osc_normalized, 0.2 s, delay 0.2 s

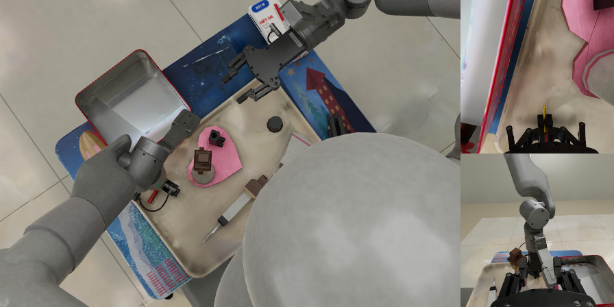R 321 -96 275, -3 99 -10, 100 3 0, 37. L 302 118 7, -1 0 -100, -91 -40 1, 3. Camera 107 74 1241, 13 -9 -99, -59 -81 0

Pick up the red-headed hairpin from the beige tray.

[0.004, 0.076, -0.008, 0.000, 0.000, 0.000, 0.08, -0.002, 0.006, 0.076, -0.011, -0.011, -0.002, 1.00]
